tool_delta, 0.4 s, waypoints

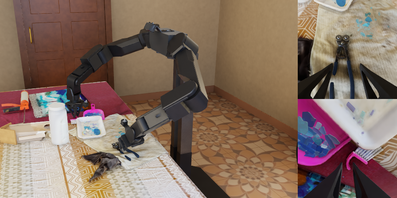R -453 780 1846, 0 100 -1, -53 0 -85, 26. L -107 766 1414, -35 78 52, 80 -4 60, 67. Base. Camera 805, 0 34 94, 100 0 0

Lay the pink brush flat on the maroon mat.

R501499505500500500501 L518497458502501501501 B500500500
